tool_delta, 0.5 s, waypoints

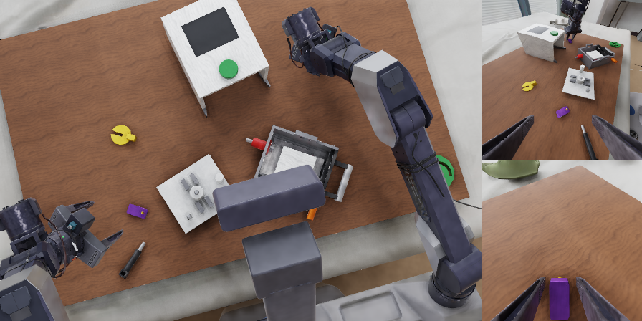R 176 1296 436, 13 93 35, 94 0 -35, 40. L -262 1152 59, 46 79 41, 73 -7 -68, 77. Camera 1342, 0 99 15, 100 0 0

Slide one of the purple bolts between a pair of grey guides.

R501499501500500500460 L500500500500500500501
